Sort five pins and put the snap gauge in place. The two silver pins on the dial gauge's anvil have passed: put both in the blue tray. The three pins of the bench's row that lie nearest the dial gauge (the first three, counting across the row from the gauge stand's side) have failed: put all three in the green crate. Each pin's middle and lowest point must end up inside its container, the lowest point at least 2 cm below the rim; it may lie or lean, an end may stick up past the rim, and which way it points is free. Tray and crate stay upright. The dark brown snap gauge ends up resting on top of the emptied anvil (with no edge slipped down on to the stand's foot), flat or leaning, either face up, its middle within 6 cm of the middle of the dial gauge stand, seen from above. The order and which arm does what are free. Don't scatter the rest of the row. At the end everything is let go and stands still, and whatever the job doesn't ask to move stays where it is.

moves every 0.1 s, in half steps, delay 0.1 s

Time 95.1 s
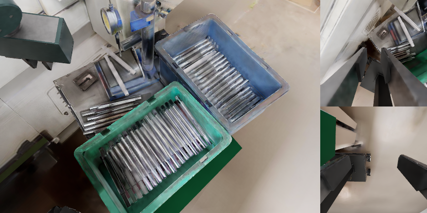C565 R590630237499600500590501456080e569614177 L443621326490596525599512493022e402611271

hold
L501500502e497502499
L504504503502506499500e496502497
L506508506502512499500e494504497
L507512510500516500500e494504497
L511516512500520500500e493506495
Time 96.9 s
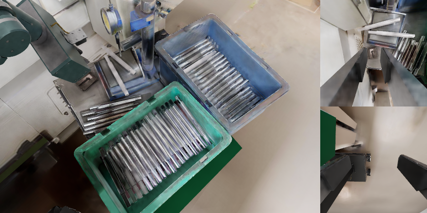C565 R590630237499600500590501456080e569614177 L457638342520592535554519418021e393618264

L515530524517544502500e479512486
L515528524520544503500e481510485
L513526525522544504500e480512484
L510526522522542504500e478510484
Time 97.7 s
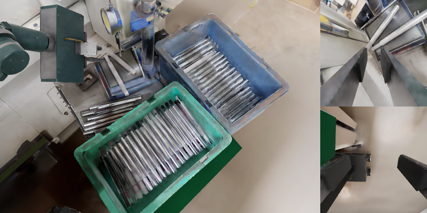C565 R590630237499600500590501456080e569614177 L463648352541580544495550414021e385622258

L499516519524532507500e481508485
L497514520524528507500e484506486
L496512518523524506500e484506486
L496512514522522507500e484506486
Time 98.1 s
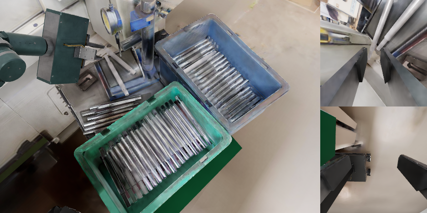C565 R590630237499600500590501456080e569614177 L463651357548573549473565429021e381624255

L493510513522520507500e484506488
L493508513519518506500e487504489
L494506510517514507500e489504492
L496504509514512506500e490502494
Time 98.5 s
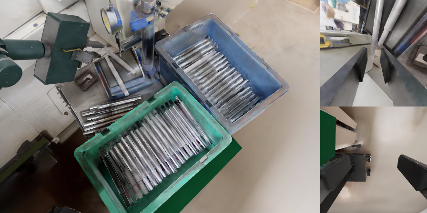C565 R590630237499600500590501456080e569614177 L462653360552568552461573444021e378625252

L495504507512510505500e492502493
L496502505508506502500e494502494
L498502501e495502496
Le497500499
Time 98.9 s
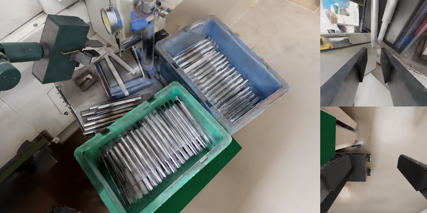C565 R590630237499600500590501456080e569614177 L461653361553565554456576453021e377625251

hold
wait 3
L509512513e503498510
L525534534501502502500e513492529
L527536538e517490532
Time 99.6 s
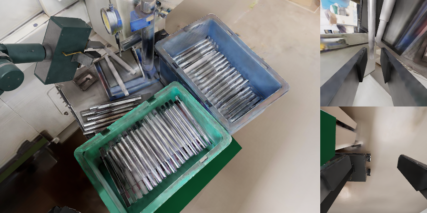C565 R590630237499600500590501456080e569614177 L463656362553565554455576453021e377625252

L512516518e508494516
L503502505
hold
hold
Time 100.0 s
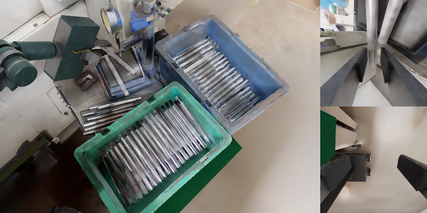C565 R590630237499600500590501456080e569614177 L465659366553565554454576453021e379624256

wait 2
L500500500500500500479
L500498500500500500479
L500498500500500500490
L500500500500500500490
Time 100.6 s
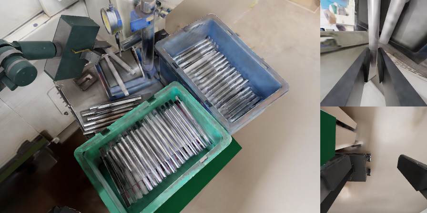C565 R590630237499600500590501456080e569614177 L465659366553565554455576453011e379624256

L500500500500500500490
L496492497
L494486494
L494480492e470504511
L494476492e462504518
L492478493
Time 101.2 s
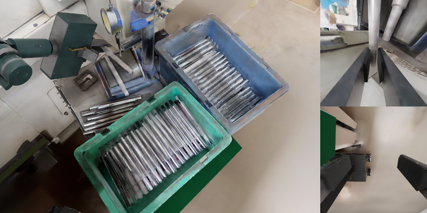C565 R590630237499600500590501456080e569614177 L464656366553565554454576453011e377624257

L496488497
hold
hold
hold
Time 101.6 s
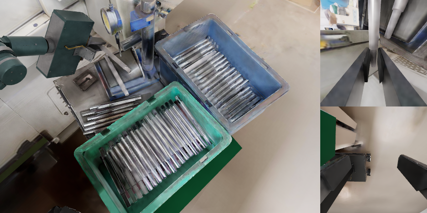C565 R590630237499600500590501456080e569614177 L463654365553565554454576453011e374624258

hold
L500498496501502502490e501500497
L499494485500508504490e501500497
L498488471498516508490e502500499
L498480458497524511490e503500501
L499470446497532511490e504498503
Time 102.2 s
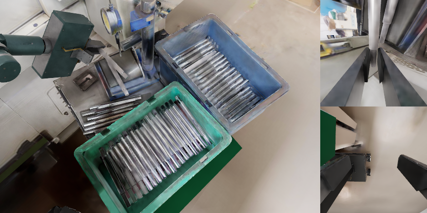C565 R590630237499600500590501456080e569614177 L463652360554569548446573457011e374624258

L500466436498540513490e504498503
L500460428499544512490e504498503
L499456426502546508490e503500501
L496458428505546504490e502500499
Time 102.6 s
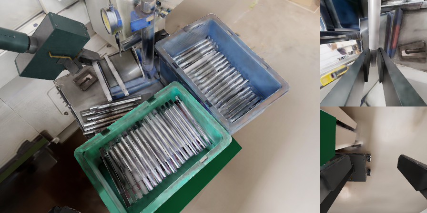C565 R590630237499600500590501456080e569614177 L463646345560575529429566475011e375624258

L496462437505540502490e502500499
L496468450505532502490e503500501
L497480470503520501490e504498503
L499492489500506500490e503500501
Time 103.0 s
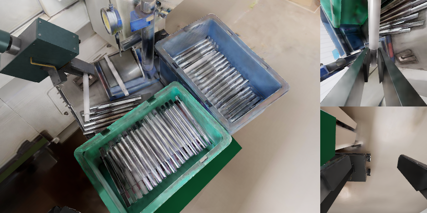C565 R590630237499600500590501456080e569614177 L462639333564575514424565498011e375624258

hold
hold
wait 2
L514492501501502497490e505498509
L555470498499506494490e517488532
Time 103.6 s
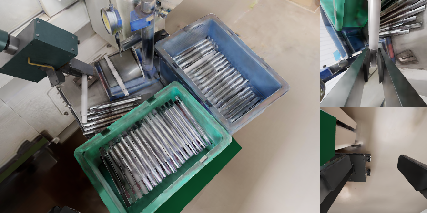C565 R590630237499600500590501456080e569614177 L462638332565575513424565499011e376623260

L606438491499510489490e536476560
L647410483498516488490e552458585
L671392468498520488490e564440604
L675380454499520489490e571420612
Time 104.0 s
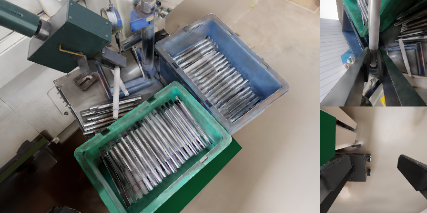C565 R590630237499600500590501456080e569614177 L487624329571570505430571503011e384617273

L667382443500520496490e574398614
L650392441502516504490e574378610
L626406447505510509490e570364598
L600422463507502512490e562358583
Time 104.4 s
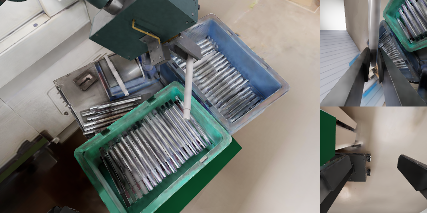C565 R590630237499600500590501456080e569614177 L520601317572569496432572510011e398596295

L575438483508496514490e550360564
L555450500509492513490e541370546
L538460516510490510490e529388532
L524470519508490507490e519416519
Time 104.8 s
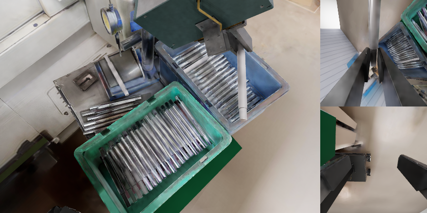C565 R590630237499600500590501456080e569614177 L535590313566575501425565511011e409569307

L511480517505492504490e510450510
L504492507e504480503
hold
hold
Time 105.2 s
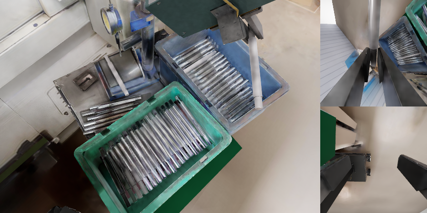C565 R590630237499600500590501456080e569614177 L538586316563577506423563509011e411559309

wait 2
L506510506502502499490e501504497
L521540523506506499490e507512492
L535580545511510499490e516520483
L537620562513512500490e521530475
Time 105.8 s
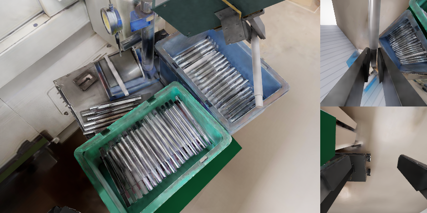C565 R590630237499600500590501456080e569614177 L541592320565576506424563514011e412561308

L531646572519514501490e524534469
L518660572524514503490e525536466
L503660564525514505490e524534465
L488648554524514507490e523528467
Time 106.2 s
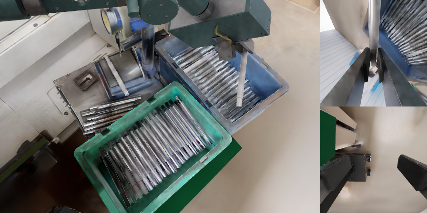C565 R590630237499600500590501456080e569614177 L547622335565575512426559532011e417567302

L482616539520512508490e517522473
L486572521512506505490e511514483
L494528506e503506494
L499504498
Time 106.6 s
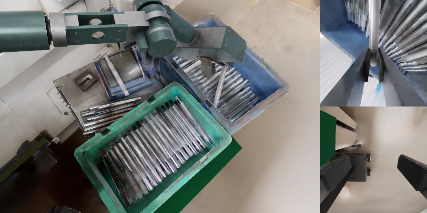C565 R590630237499600500590501456080e569614177 L544643342563576516426552543011e420571297

hold
hold
hold
L500492500500500500514
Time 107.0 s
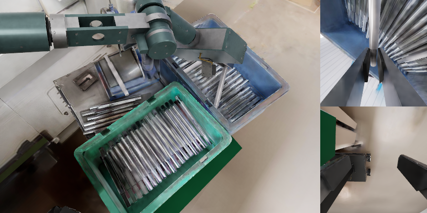C565 R590630237499600500590501456080e569614177 L544643341563576516426552544011e420572297

L500480500500500500510
L499486503
L499496503e500510496
Le501510493
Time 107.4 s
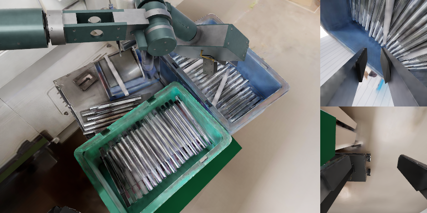C565 R590630237499600500590501456080e569614177 L544640342563576517426552544022e419571298

hold
hold
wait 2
L496498497499500503500e498498501
L487494493495496507500e497496506
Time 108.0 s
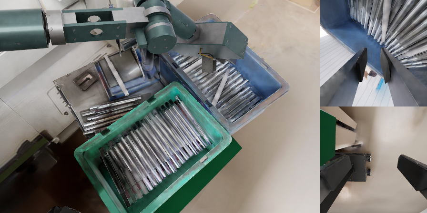C565 R590630237499600500590501456080e569614177 L544640342563576517426551544022e419572298

L475488486489490513500e492492511
L461482482486486516500e489486517
L447478481486480521500e484484522
L433474481487476527500e486480521
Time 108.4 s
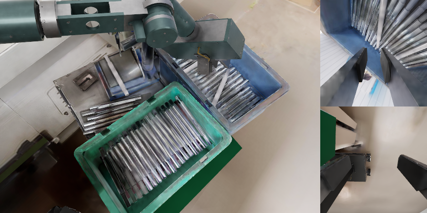C565 R590630237499600500590501456080e569614177 L537638338553584514417546532022e418570300

L426470480490476528500e486478521
L423468482492476527500e484478522
L422470485496476527500e485480519
L431470489501476522500e488482516
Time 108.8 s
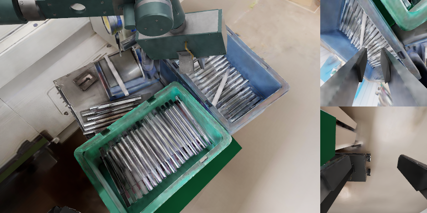C565 R590630237499600500590501456080e569614177 L520632333530594515405529513022e415566304

L446478492502482517500e489486513
L466486495501490511500e493492508
L486494499e496496505
hold
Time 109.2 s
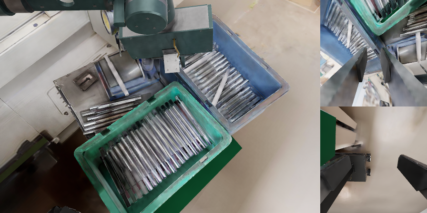C565 R590630237499600500590501456080e569614177 L511628332518597518402518502022e413564307

hold
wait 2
L491510500498494501500e496514497
L463536499494480506500e490548490
L427568496490464510500e479584477
